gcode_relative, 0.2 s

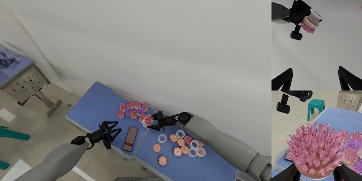R 450 -22 186, 3 94 -34, 100 -4 -1, 46. L 410 157 243, 44 -90 2, 77 37 -52, 70. Base. Camera 161 61 972, 56 -1 -83, -1 -100 0

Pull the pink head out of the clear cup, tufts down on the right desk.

T1 G91 G1 X-3.4 Y3.4 Z5.2 A0.5 B-0.4 C1.2 S39.7
T2 G91 G1 X0.8 Y-4.5 Z-0.3 A1.3 B-7.1 C-1.8 S71.2
